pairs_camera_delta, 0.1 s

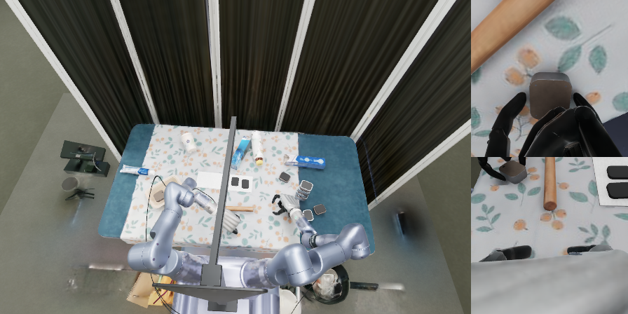R 194 254 1345, -77 34 54, 3 -83 56, 44, tips -14 90 125, -25 127 141, -30 80 93, -38 85 71, -52 85 59. L -24 340 1327, -10 61 79, 78 53 -32, 56, tips 24 85 125, 42 132 138, 34 78 80, 43 82 63, 56 84 49. Camera 1329, 1 -52 -86

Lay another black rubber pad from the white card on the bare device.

R: grip=-2 thumb thumb_x=+0 thumb_y=+0 thumb_z=+0 index index_x=+0 index_y=+0 index_z=+0 ring ring_x=+0 ring_y=+0 ring_z=+0 | L: position x=+1 y=-2 z=-1 rotation rx=+0.2 ry=+0.2 rz=+0.0 grip=+7
